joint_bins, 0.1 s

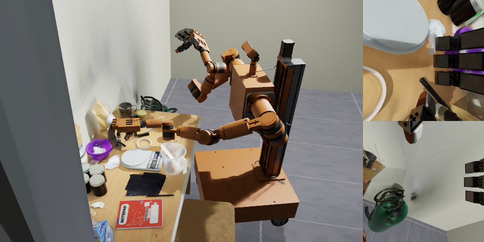R joints 158 -107 -122 -115 -107 91 31, 379 -403 416, 77 -3 -64, 33 87 36, 114, tips -129 -30 147, -227 -163 111, -203 -195 109, -175 -220 96. L joints -149 -108 -43 24 -107 39 -97, 772 75 37, -6 4 -100, 65 76 -1, 32, tips -134 63 125, -129 101 125, -104 127 125, -79 150 112. Camera 580 1623 1223, -9 -82 -56, -99 10 0

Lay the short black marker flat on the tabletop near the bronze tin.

128 128 128 128 128 128 128 255 128 128 128 128 128 128 128 128 128 128 128 128 127 126 129 122 131 129 125 65 128 128 128 128 128 128 128 128 128 128 128 128
